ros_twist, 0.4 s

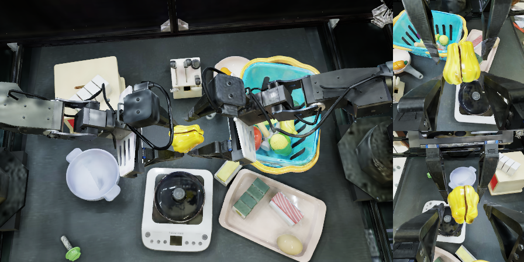R -2 -23 266, -1 86 -51, 100 1 -1, 58. L -1 7 246, 1 -82 -58, -100 0 -1, 47. Camera -264 -16 890, 40 -2 -92, -8 -100 -1

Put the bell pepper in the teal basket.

right_twist: {linear: {x: 0.000, y: 0.000, z: 0.000}, angular: {x: -0.01, y: 0.00, z: 0.00}}
right_gripper: {position: 0.019}
left_twist: {linear: {x: 0.000, y: 0.000, z: 0.000}, angular: {x: 0.00, y: 0.00, z: 0.00}}
left_gripper: {position: 0.021}
